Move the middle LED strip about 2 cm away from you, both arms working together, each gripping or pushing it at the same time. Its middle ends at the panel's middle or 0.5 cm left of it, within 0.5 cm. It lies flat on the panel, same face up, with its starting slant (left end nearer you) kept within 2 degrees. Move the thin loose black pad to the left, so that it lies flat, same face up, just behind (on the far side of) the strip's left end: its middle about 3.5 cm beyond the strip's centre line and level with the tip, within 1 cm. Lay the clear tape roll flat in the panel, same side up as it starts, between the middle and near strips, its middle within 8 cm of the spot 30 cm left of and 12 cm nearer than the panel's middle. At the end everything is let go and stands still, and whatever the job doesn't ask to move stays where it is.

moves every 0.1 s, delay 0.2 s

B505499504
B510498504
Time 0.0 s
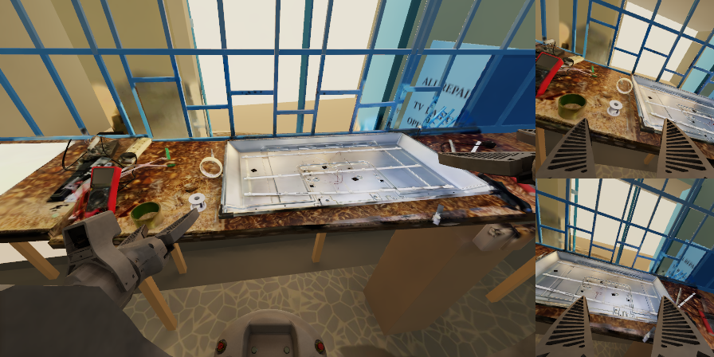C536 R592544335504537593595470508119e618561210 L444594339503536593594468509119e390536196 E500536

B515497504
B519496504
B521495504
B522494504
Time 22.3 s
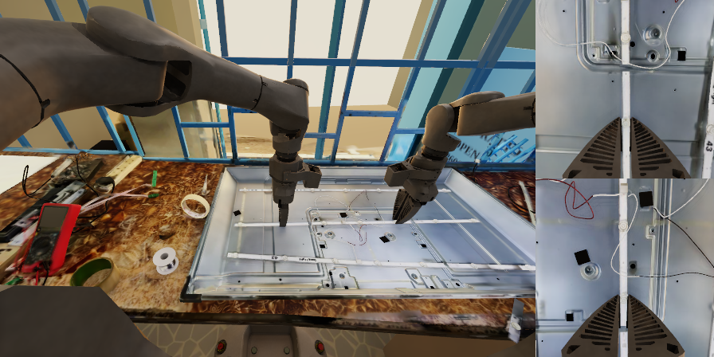C536 R609634372499600501497499600012e624521294 L514635370500600500503500400014e464504324 E500536

R501501503e498494504 L500500504
R501501503e498493504 L500500504
R501500504 L501500505
R501500504 L501500505
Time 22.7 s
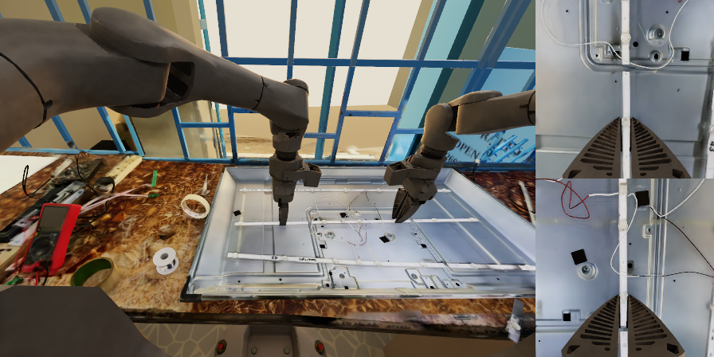C536 R610634373499600500497500600012e624520295 L514635372500600500503500400014e465504324 E500536

R501500504 L501500504
R501501503 L501500504
L501500504
L501500504
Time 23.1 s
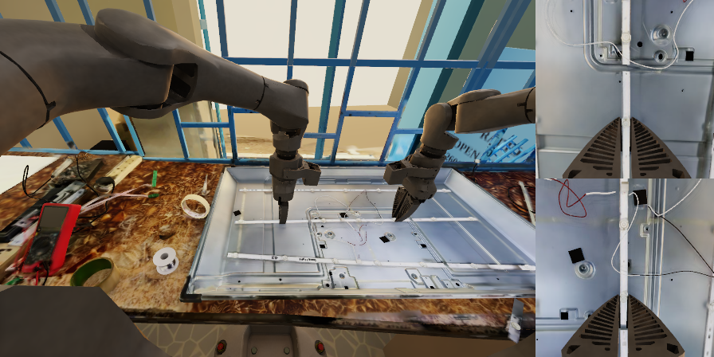C536 R610634374499600501497499600012e623520296 L514635373500600500503500400014e466504323 E500536

L501500503
Re499495501 L501500502
Re499495501
hold
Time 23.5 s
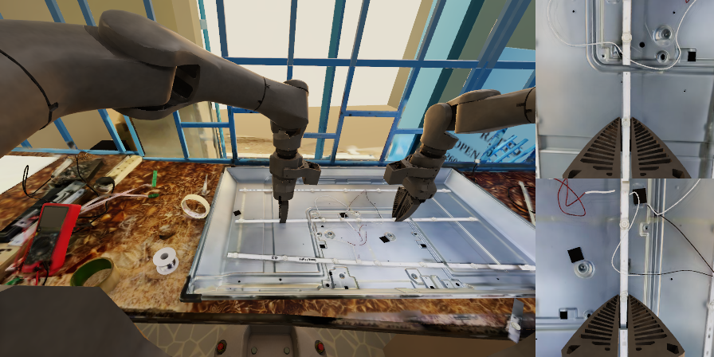C536 R610634375499600501497499600012e623519296 L515635374500600500503500400014e467505323 E500536

hold
hold
hold
hold
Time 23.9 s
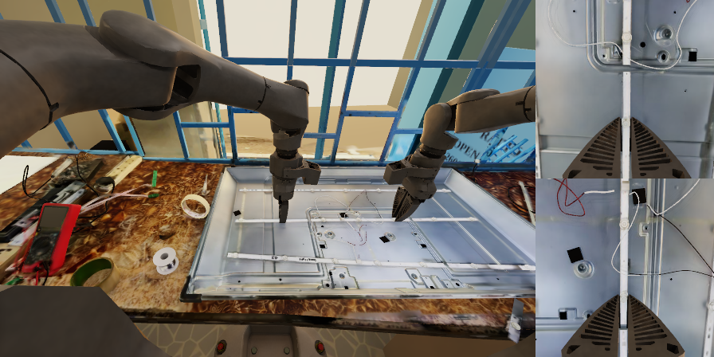C536 R610634375500600501497499600012e623519297 L515635374500600500503500400014e467505323 E500536

R499500499500500500512 L501500500500500500509
R499500499500500500512 L501500500500500500509
R499500501500500500507 L500500500500500500507
hold
hold
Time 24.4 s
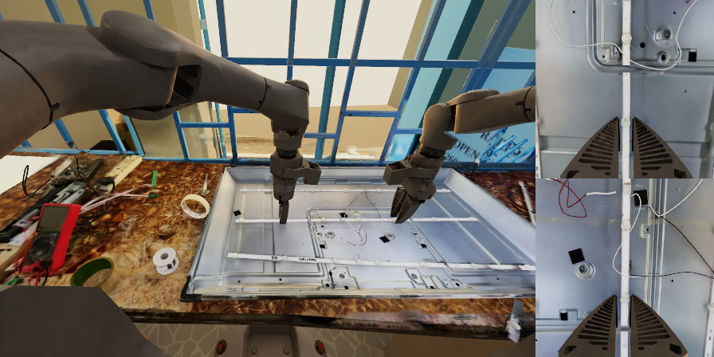C536 R610634374499600501497499600022e623519296 L515635374500600500503500400022e467505323 E500536

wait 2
R500497500 L500496500
R500493500 L500491500
R501487500 L495482500
R502483498 L490477500
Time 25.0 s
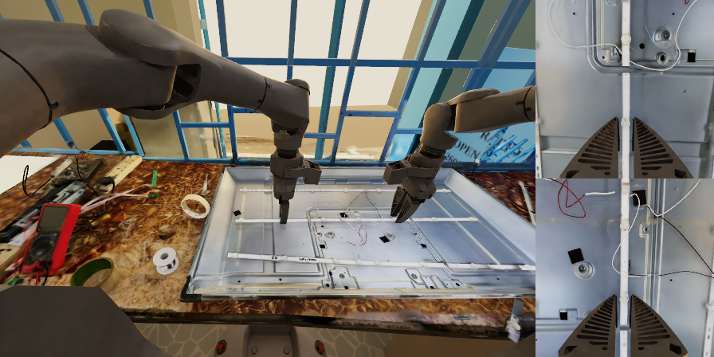C536 R610633375499600501497499600023e623518296 L515633374500600501503501400023e466503323 E500536

R505478496 L476470498
R507475494 L466465496
R509472493501500499506 L456469489
R509470492501500500506 L451476481
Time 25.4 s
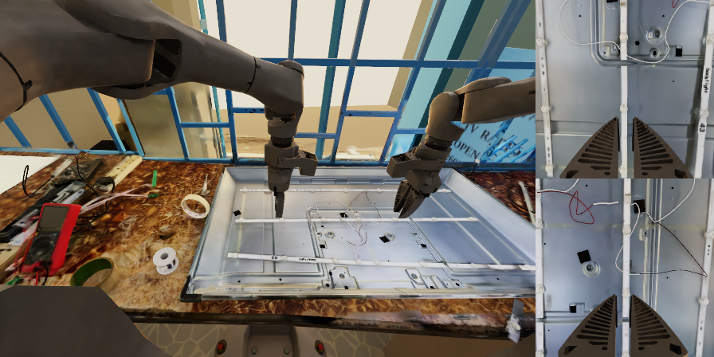C536 R610626373499600500497499600023e625515293 L508623372500600500502500400023e457495322 E500536

R508473493500500500505e505484489 L448483474
R507478495e503483493 L447486471
R501485500 L447487469
R499493501 L448487470
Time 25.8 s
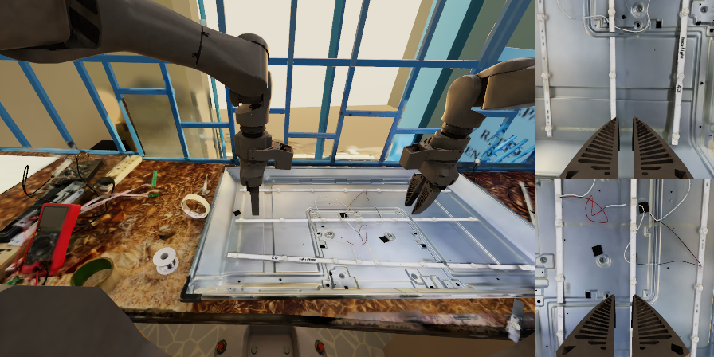C536 R614616370500600501498499600029e627510289 L486615361499600500502500400023e434485316 E500536

R499499499 L448490470499494503506
R499500499 L448492472499490506506
Re498489502 L447495470498487508508
Re497487502 L446497470498485510506e488491487
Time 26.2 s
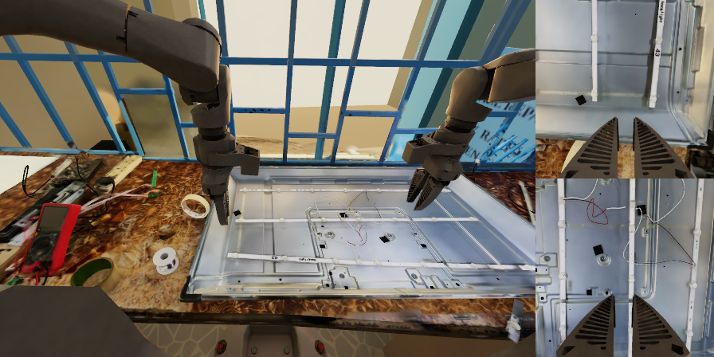C536 R614615370500600501498499600029e627508289 L468612350496600499509499400027e420481310 E500536

R500495505 L445499470497484511508e492492490
L447496475498485511506
L446498475498486510506
L446498479499488509500e497484486
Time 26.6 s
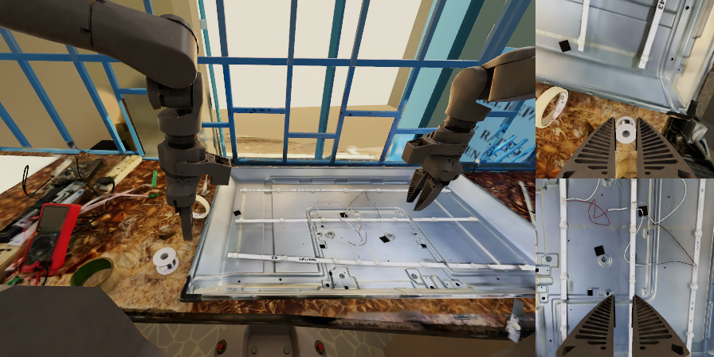C536 R614614370499600501497499600029e626506289 L446612337482598492530498405037e415478305 E500536

Re497490502 L445500489500493505500
Re497490502 L446501498501497502500
R500497503 L447505497
L448505499e483491474
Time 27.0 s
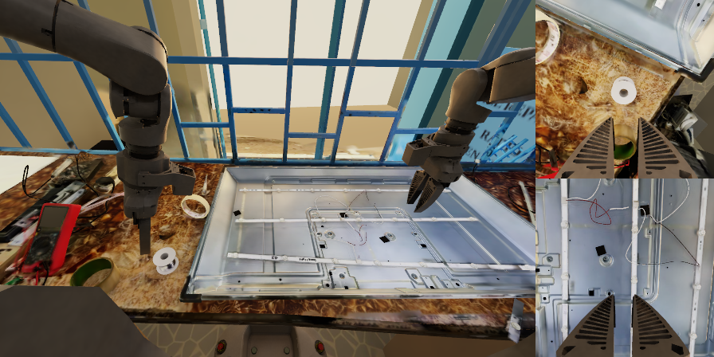C536 R614614369499600501497499600029e626505289 L422613331474596488541500409040e410475298 E500536

L449505501e486491475
L450503507
L459508505
L469512505
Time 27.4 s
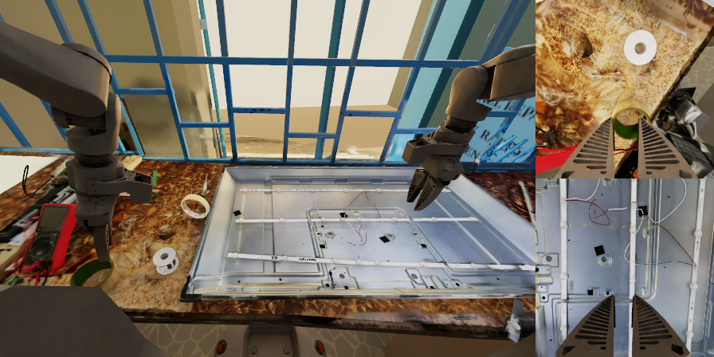C536 R614614369499600501497499600029e626504290 L399617329474596487541499409040e403474290 E500536

L481514503e485516495
L489515501e485519497
L497512496
L499505497
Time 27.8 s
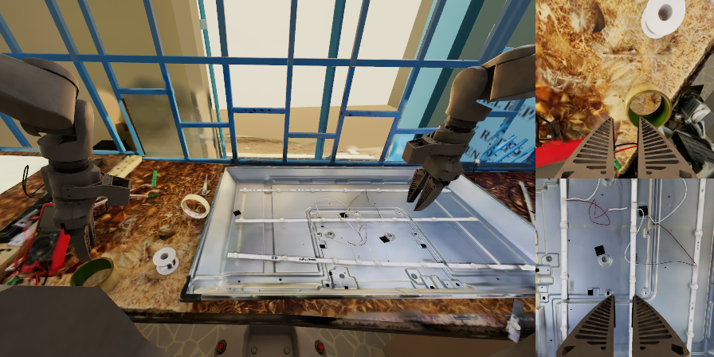C536 R614614369499600501497499600029e625503290 L390621331475596489541501409040e399477287 E500536

hold
L498500499
L498500499
hold
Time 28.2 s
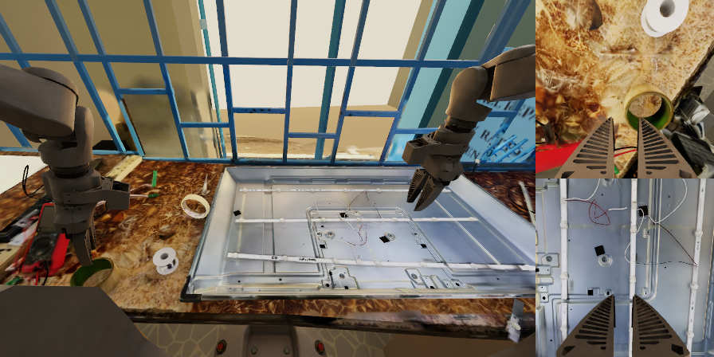C536 R614614369499600501497499600029e625503290 L390623331475596489541500409040e397480287 E500536

L500507500
L502513500
L503519499500499500495
L503522498499499500495e492521506
L501518497499500500492e492520504
L500515493498499499495
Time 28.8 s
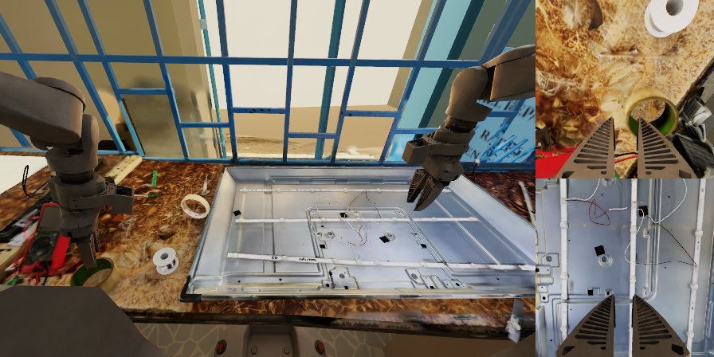C536 R614614369499600501497499600029e625503290 L391628332474596490541501409035e396483289 E500536

L501507497499500499490
L502503500500500500490
L502501500500500500490
L502501499500500500490
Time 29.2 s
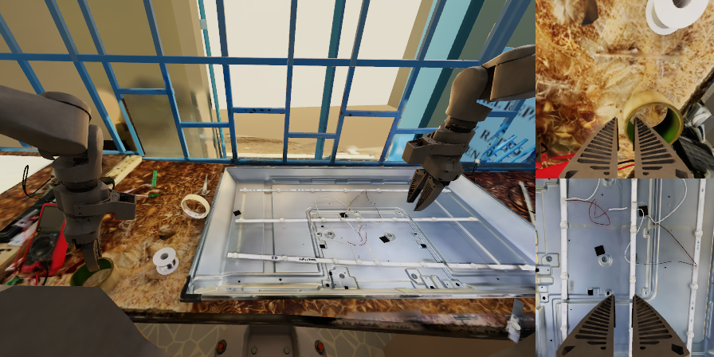C536 R614614369499600501497499600029e625503290 L390631331475596488542500409019e395488290 E500536

L502501499500500499491
L502501499500500499494
L501500501500500500495
L501500500500500500495
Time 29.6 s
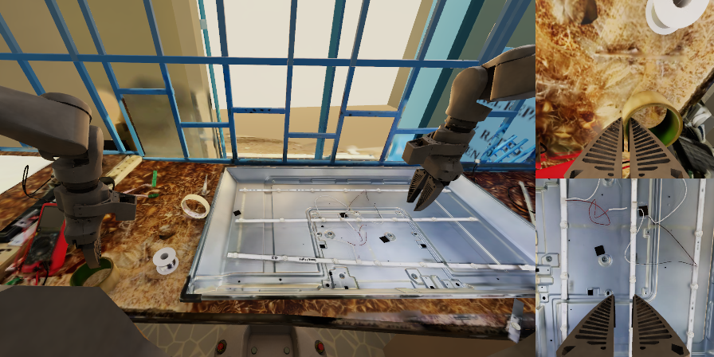C536 R614614369499600501497499600029e625503290 L391632330475596488542500409007e394488290 E500536

L500501500500500500495
L500500500500500500495
L500495500500500500505
L500490500
L500478501
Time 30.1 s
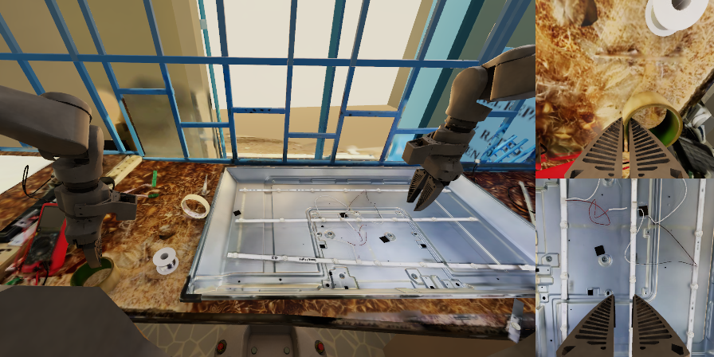C536 R614614369499600501497499600029e625503290 L391631330475596488542500409007e395486288 E500536

L499469502
L499465506e498485484
L500465507e498487484
L501480503
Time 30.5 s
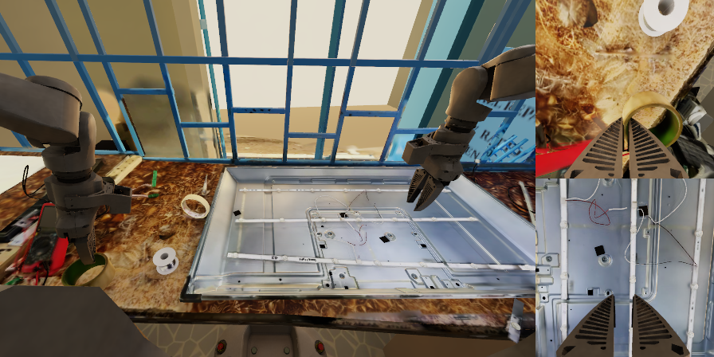C536 R614614369499600501497499600029e625503290 L391621330475596488542499409007e395482285 E500536

L500492503
L499498501
hold
hold
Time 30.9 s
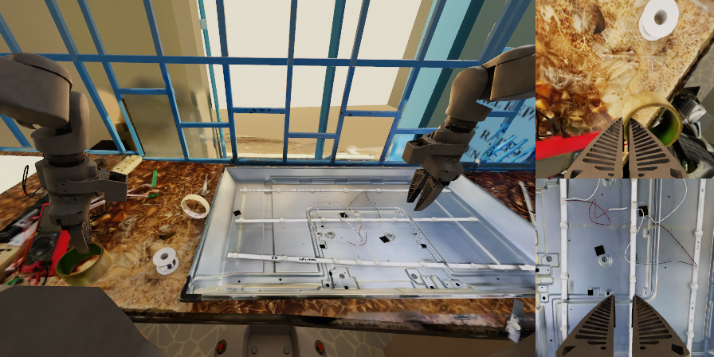C536 R614614369499600501497499600029e625503290 L391616330475596488542500409007e395479283 E500536

hold
L507492510
L515485520
L526484525
L534486525
L543494520
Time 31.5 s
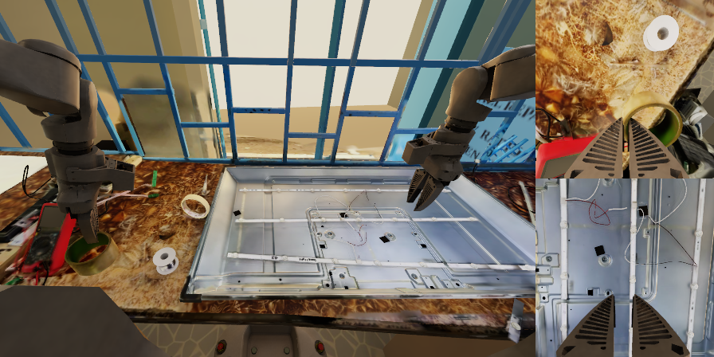C536 R614614369499600501497499600029e625503290 L398610338476596490542501409007e399478287 E500536

L549501516
L550506514
L551506514e539503536
L552506514e544502533
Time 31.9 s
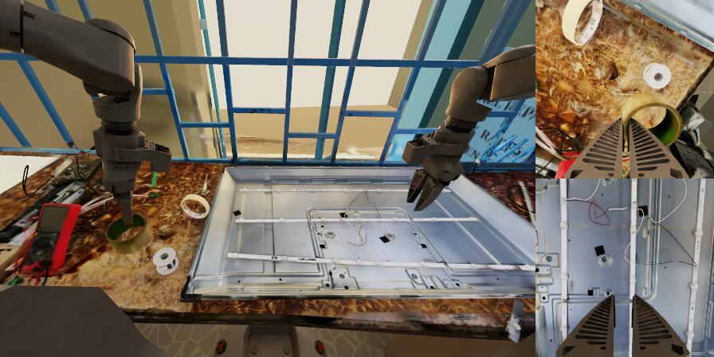C536 R614614369499600501497499600029e625503290 L418607348476597490542501409007e410478299 E500536

L553502519
L553503517
L554504516
L555503518
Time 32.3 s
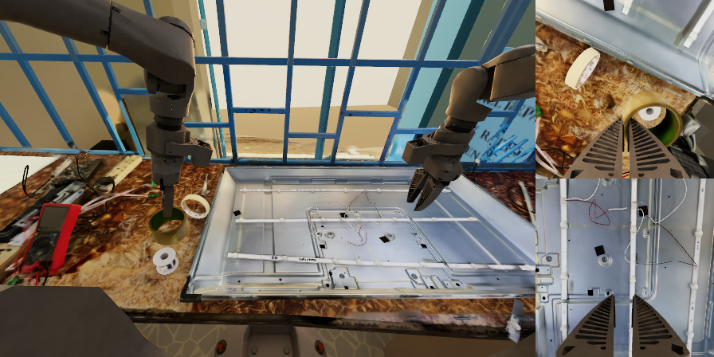C536 R614614369499600501497499600029e625503290 L440608354476596489543500410007e427479311 E500536

L556502520
L557504517
L559506513
L559511508
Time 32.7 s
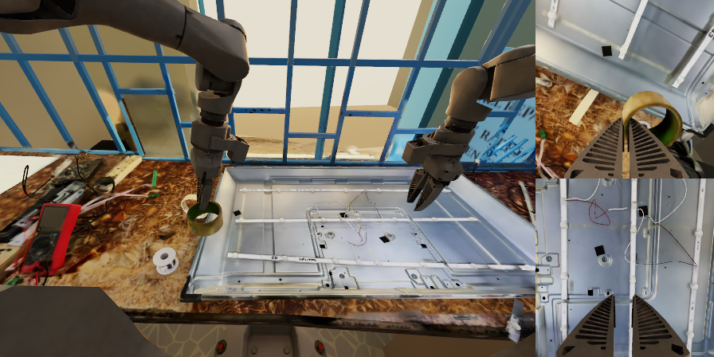C536 R614614369499600501497499600029e625503290 L461609361475596489543500410007e448482317 E500536

L560516504e562520499
L556520500
L553521501
L541524498
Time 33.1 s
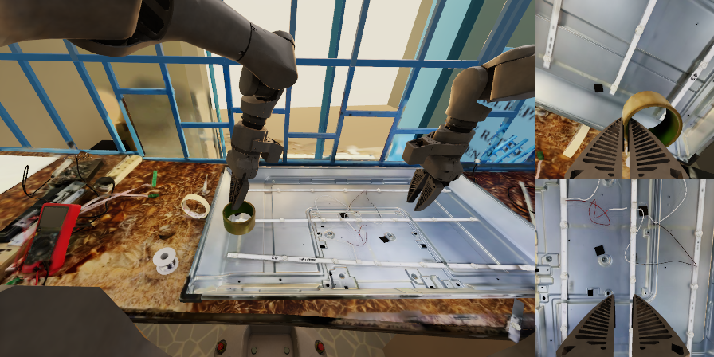C536 R614614369499600501497499600029e625503290 L483613364475596489543501410007e469490318 E500536

L532526499
L520525499e529524493
L514523498e521519494
L510515500
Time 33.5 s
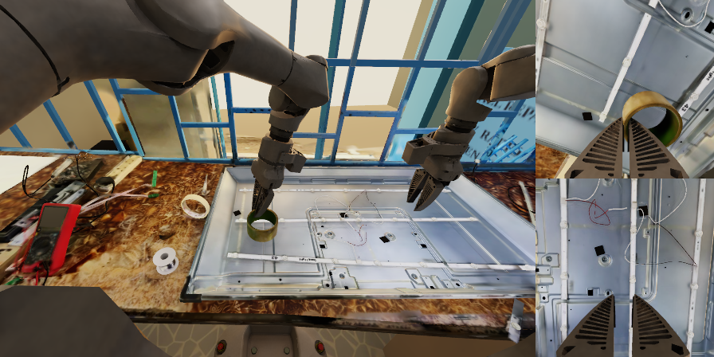C536 R614614369499600501497499600029e625503290 L495623364475596488543500410007e484500316 E500536

L506513499
L503509500
L502507500
L502504500
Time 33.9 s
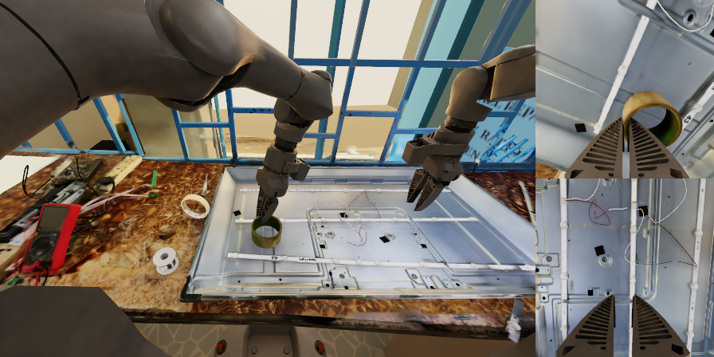C536 R614614369499600501497499600029e625503290 L497627364475596488543500410007e487503315 E500536

L502503501
L502502501
L502502500
L502501500
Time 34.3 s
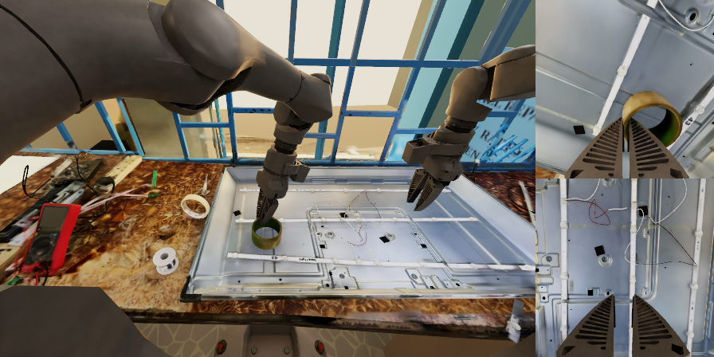C536 R614614369499600501497499600029e625503290 L497628364475596488543500410007e487504315 E500536

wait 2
L501501500500501500518
L501501500500500500518
L500500500500500500512
hold
